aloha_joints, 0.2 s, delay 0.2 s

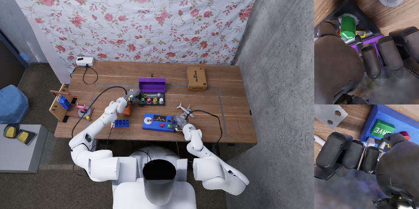R joints -73 -48 -25 -146 -45 -49 37, 380 -104 79, -8 30 -95, -95 27 17, 0, tips -48 -160 222, -51 -164 224, -21 -142 134, -1 -145 130, 17 -145 120. L joints 28 46 51 -90 21 8 -6, 605 105 39, 2 -25 -97, 100 1 1, 43, tips -79 141 216, -79 195 217, -35 150 115, -16 152 116, 7 158 113. Camera -142 16 1306, 49 -2 -87, 0 -100 2
[0.485, 0.794, 0.899, -1.568, 0.367, 0.134, -0.112, 0.45, -0.079, 0.141, 0.216, -0.079, 0.195, 0.217, -0.035, 0.150, 0.115, -0.016, 0.152, 0.116, 0.007, 0.158, 0.113, -1.267, -0.836, -0.436, -2.554, -0.783, -0.852, 0.654, 0.00, -0.048, -0.160, 0.222, -0.051, -0.164, 0.224, -0.021, -0.142, 0.134, -0.001, -0.145, 0.130, 0.017, -0.145, 0.120]

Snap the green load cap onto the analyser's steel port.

[0.485, 0.790, 0.902, -1.557, 0.368, 0.122, -0.108, 0.24, -0.075, 0.149, 0.215, -0.077, 0.189, 0.216, -0.035, 0.150, 0.115, -0.016, 0.152, 0.116, 0.007, 0.158, 0.113, -1.267, -0.836, -0.436, -2.554, -0.783, -0.852, 0.654, 0.00, -0.048, -0.160, 0.222, -0.050, -0.164, 0.224, -0.021, -0.142, 0.134, -0.001, -0.145, 0.130, 0.017, -0.146, 0.120]
